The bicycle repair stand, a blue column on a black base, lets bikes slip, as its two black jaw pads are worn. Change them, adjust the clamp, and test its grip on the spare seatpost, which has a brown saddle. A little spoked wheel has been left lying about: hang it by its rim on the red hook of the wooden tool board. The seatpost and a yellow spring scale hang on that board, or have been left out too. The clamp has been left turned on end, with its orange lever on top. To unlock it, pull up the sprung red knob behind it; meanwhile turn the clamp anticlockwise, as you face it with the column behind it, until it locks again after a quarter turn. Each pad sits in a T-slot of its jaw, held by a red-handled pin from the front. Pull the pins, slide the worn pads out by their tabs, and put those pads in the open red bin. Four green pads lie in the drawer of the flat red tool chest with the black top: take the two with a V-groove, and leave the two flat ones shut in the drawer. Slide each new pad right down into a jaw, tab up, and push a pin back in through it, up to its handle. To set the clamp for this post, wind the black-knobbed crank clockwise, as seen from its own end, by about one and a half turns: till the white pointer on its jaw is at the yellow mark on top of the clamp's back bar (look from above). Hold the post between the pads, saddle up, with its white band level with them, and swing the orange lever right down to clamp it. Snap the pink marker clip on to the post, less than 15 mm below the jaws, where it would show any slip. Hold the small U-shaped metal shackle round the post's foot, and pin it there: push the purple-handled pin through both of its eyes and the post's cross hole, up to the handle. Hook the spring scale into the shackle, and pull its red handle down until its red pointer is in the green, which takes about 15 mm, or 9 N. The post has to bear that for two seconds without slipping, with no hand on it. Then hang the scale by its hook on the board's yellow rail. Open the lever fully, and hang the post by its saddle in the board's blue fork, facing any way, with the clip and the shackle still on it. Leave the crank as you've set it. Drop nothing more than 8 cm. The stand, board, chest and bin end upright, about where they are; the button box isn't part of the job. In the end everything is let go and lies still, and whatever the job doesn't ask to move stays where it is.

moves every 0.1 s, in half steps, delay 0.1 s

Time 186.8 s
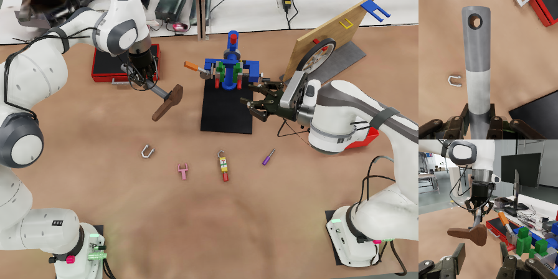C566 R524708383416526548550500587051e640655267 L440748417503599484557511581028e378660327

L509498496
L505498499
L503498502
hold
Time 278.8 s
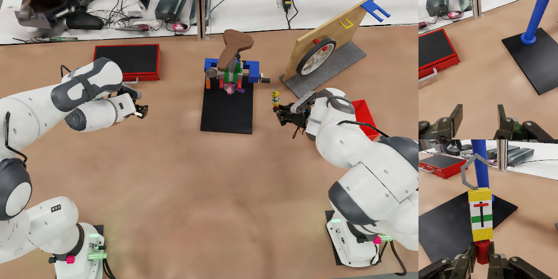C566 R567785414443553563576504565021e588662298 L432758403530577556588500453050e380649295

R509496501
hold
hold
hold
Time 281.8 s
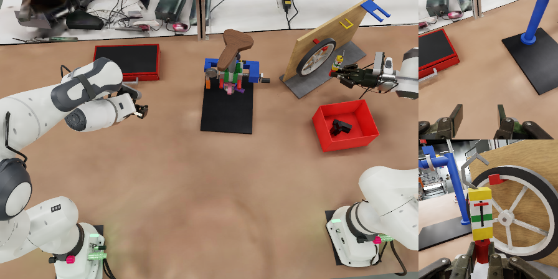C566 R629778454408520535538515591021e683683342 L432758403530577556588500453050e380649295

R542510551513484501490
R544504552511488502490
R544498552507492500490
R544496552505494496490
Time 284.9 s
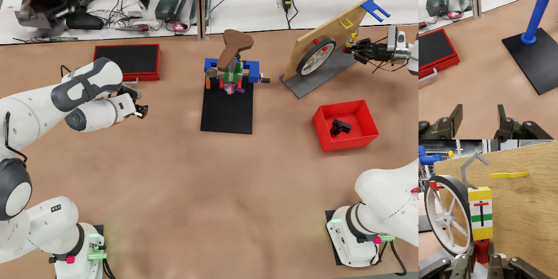C566 R647777484406517530531501595021e684712360 L432758403530577556588500453050e380649295

R478498533
R483498529
R488498523
R491502518
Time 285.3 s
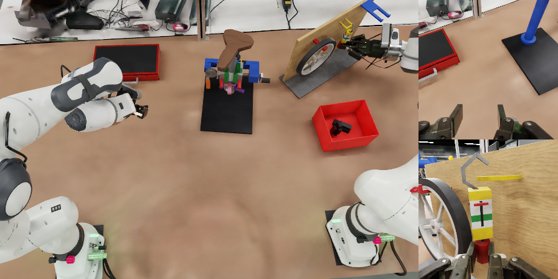C566 R642776490406514531531500595021e681717363 L432758403530577556588500453050e380649295

R493508515
R492510514
R497506510
R500508504
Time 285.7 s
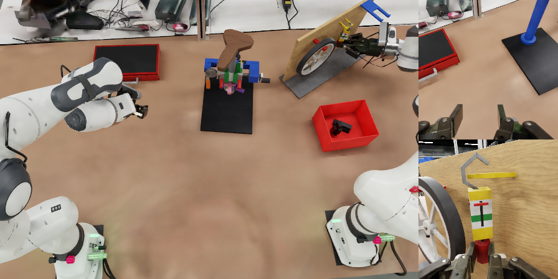C566 R641777492406514531531500595021e680719365 L432758403530577556588500453050e380649295

R502512501
R502516501
R502510501
R501504503
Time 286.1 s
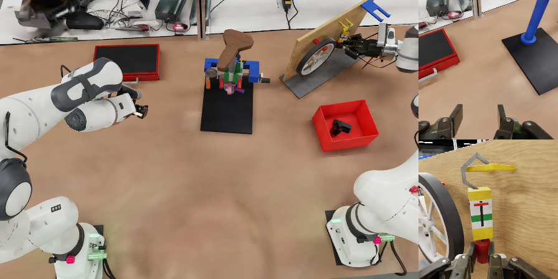C566 R641779493406514531531501595021e679721365 L432758403530577556588500453050e380649295

hold
hold
hold
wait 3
R500502500 L511498502505500499481
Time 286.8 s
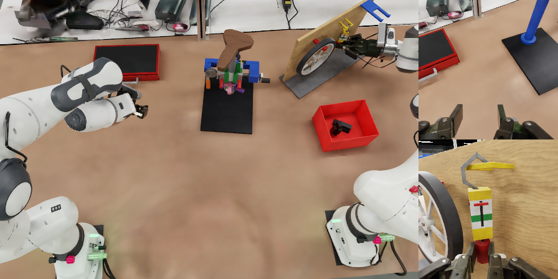C566 R641780493406514531531500595021e679721365 L432758403530577556588500453050e380649295

L521498503509498496481
R500504500 L533500503516496493484
R500504500 L526502504513496494494
R500506500 L543500507520494491500
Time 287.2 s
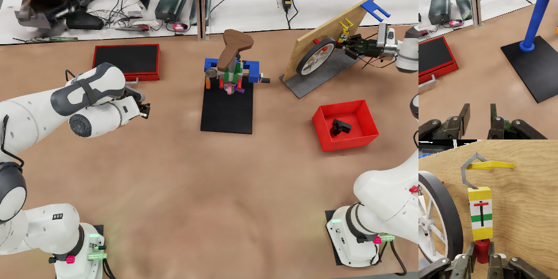C566 R641780493406514531531500595021e679721365 L437757404531572562589500455031e379649293

R500506500500500500526 L557500511525492489500
R500506500500500500526 L565502509528492489500
R500504500500500500526 L562502509526490488500
R500502500500500500517 L561500511524488487500
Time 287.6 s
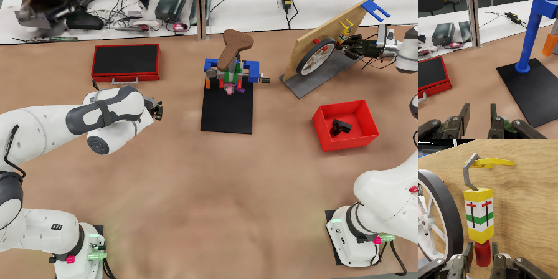C566 R641781493406514531531501595034e679722365 L449756406533556576592501460031e379649293

R511498497500500500507 L561504511523488488500
R521498492 L561502511522488490500
R541492483 L561502511522488490500
R549488476 L561502511521486492500
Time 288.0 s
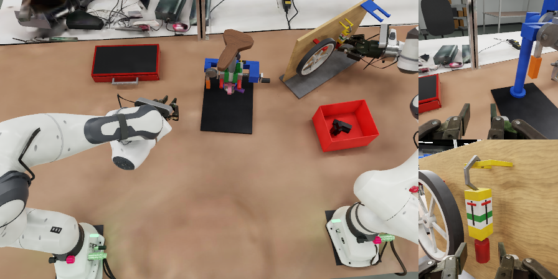C566 R644780492406514531531501595046e680722365 L463755408531539587594498467031e383650298

R537482469502500504500 L561504511521484492500
R519478465504498505500 L560504513520484493500
R490472459507496509500 L562502514522484495500
R475462452509496512500 L564502513522482495500
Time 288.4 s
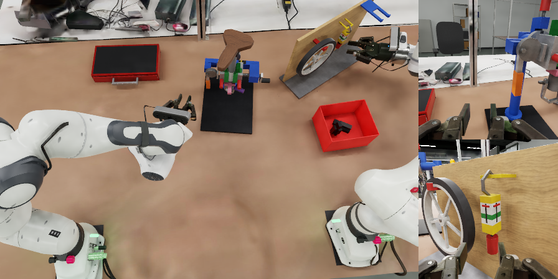C566 R650776485405511530530499595046e685718361 L476754410524521595597496476031e389654310

R469464454509498512500 L561502511519484495500e557544560
R469468454507498511500 L558506512516484496500e561550553
R467466454506498513500 L556500515518484497500
R462464451508496514500 L559502514518482497500
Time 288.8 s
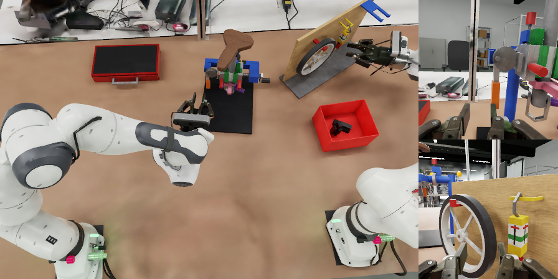C566 R644769476404500527527496596046e689710355 L490753412514506599599493486031e400663322

R461464453507498511500 L533510508510488499500
R460464455505498510500 L504506505
R457466455507498509500 L488500504
R455468459505500508500 L492502502
